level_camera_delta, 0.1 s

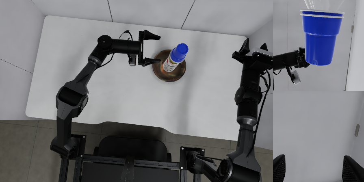R 449 664 282, 32 18 93, 95 0 -32, 58. L 90 751 298, 99 10 -3, 2 6 100, 99. Camera 1017, 0 99 16, 100 0 0

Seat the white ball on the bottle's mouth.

done
